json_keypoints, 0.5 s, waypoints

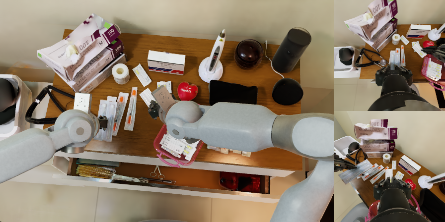R 517 49 107, 48 30 -82, 62 -78 8, 10. L 446 221 110, 38 -2 -93, -7 -100 0, 16. Camera 86 -5 1305, 31 1 -95, 3 -100 0
{"right": {"points": [458.4, 12.7, 205.1, 507.1, 61.0, 105.4, 526.0, 37.2, 107.8]}, "left": {"points": [400.3, 223.6, 221.1, 444.3, 202.4, 110.0, 446.8, 238.8, 110.0]}}

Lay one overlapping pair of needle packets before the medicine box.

{"right": {"points": [492.4, 49.6, 175.2, 553.0, 73.8, 74.0, 557.7, 54.4, 74.2]}, "left": {"points": [400.2, 223.5, 221.2, 445.0, 210.6, 110.1, 446.3, 230.6, 110.1]}}
